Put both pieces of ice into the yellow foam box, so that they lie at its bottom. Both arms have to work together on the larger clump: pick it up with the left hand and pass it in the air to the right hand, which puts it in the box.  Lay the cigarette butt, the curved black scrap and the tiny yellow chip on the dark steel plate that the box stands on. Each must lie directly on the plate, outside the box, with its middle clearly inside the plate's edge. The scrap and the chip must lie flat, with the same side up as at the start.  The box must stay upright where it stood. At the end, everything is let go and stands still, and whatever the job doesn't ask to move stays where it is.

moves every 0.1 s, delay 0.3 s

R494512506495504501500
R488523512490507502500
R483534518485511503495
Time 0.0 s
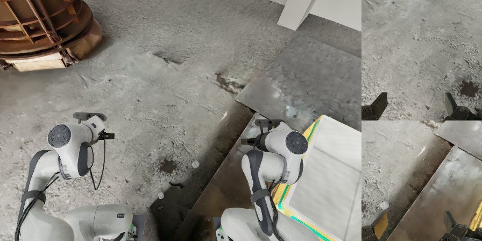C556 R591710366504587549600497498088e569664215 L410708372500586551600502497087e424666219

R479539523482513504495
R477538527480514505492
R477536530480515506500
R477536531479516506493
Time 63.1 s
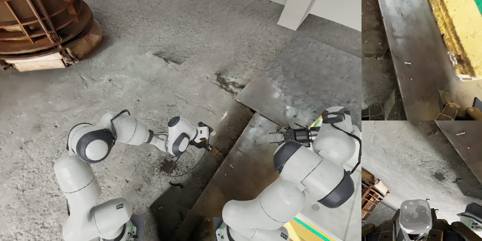C556 R626734384418555519510545411046e599644304 L552762376564576492547452426070e421656336

R545505470497492480490 L461528501510507513500
R545504470497491480490 L463528500510508513500
R544502469498491480490 L465528500510508513500
R544501469499492483490 L466527500510508512500
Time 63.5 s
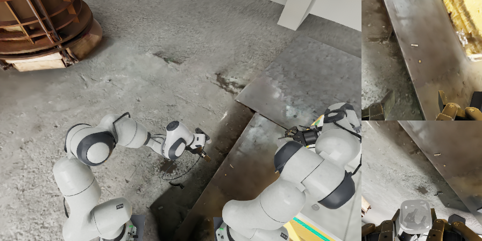C556 R640736377430570510523536409046e599644303 L542773371554583490546460420070e422653333

R543501469499493486490 L466527500510508512500
R542501468500493489490 L466527499510509512500
R543502468500494491490 L467527499510509512500
R545503468500494493490 L468526499509509512500
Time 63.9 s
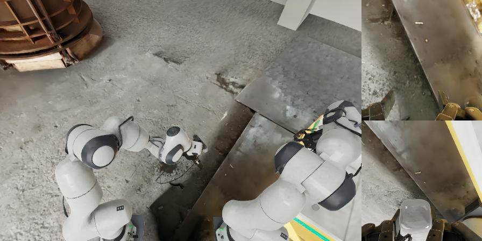C556 R653738370445583502534525410046e599643302 L532784365543590489542469415070e426651330

R546504469499495494490 L469525499509508511500
R548505469499495494490 L469524498509508511500
R549506470499494494490 L469525497509508511500
R549506471498494494490 L471524497509507510500
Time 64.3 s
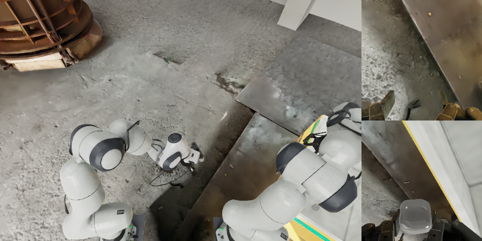C556 R665737363453588499540520410046e600644302 L522795360530595489536478409070e432651329

R549505470498494495490 L473524496509507510500
R550505470498494495490 L474525495509508509500
R550504470498495495490 L475525494508508509500
R550504469498495495490 L479528496507507507500
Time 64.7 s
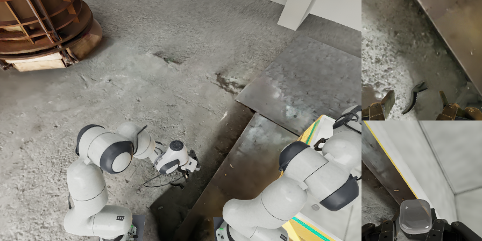C556 R678738356459591497543516411046e604646304 L512806355516598491529487405070e438651327

R549503469498494494490 L483532497506506506500
R549503469498494494490 L487537497504505504500
R548507469497494493490 L494539499502503502500
R548511469497494493490 L499539502
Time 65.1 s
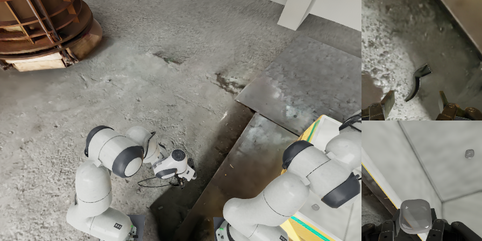C556 R692738349465594495545512412046e609649306 L503815351503600496522496402070e447653326

R547515469497493492490 L503537507
R544523470497494493490 L506530511502501497500
R540529470497494494490 L507524513502500497500
R536533471497494496490 L508518513502500497500
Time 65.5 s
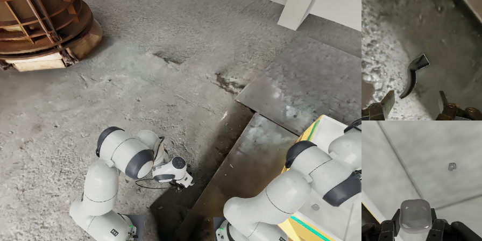C556 R705740343473596492548506413046e613652308 L498824348497600498518499402070e455657327

R531539473497495498490 L508514512502500497500
R526543475498496499490 L508511512502500497500
R523545478499496500490 L507511512502500497500
R518548481500497501490 L507511512502500497500
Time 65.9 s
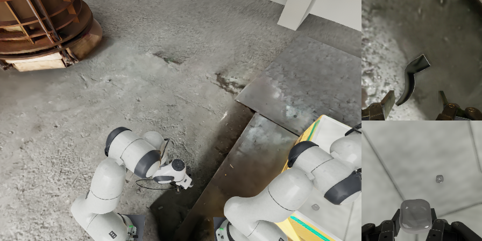C556 R716747338480597489551501414046e618656310 L498830348498600498518499402070e460662329

R513549485501497502490 L507511512502501497500
R510549488502498502490 L507511511501501497500
R506550491503498502490 L507511511501500497500
R504550493503498503490 L506510511501500497500
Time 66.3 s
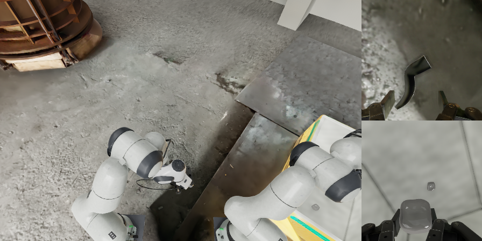C556 R722760333482597486552497415046e623661312 L498832348498600498518499402070e462663330

R501551493504498503490 L506510511502500497500
R499551492504499503490 L506510511502500497500
R499551492504499502490 L506510511502500497500
R498551491504499502490 L507509510502500497500
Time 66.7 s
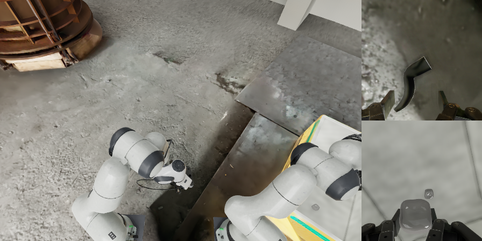C556 R725775332482597484553496415046e627667315 L498833348498600498518499402070e463665330

R496551491504499502490 L507508511
R496551491504499503490 L506507511
R495550491504499503490 L506506511
R496547491504499502490 L505505511
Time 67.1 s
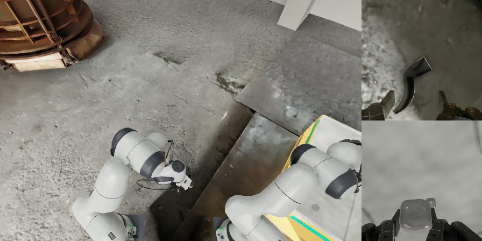C556 R726790332482597484553496415046e631673317 L498835348498600498518499402070e464666330

R498541491503499502490 L506505511
R498534491503499502490 L504505509
R498527492504499502490 L503505506
R500521493504499502490 L502503502
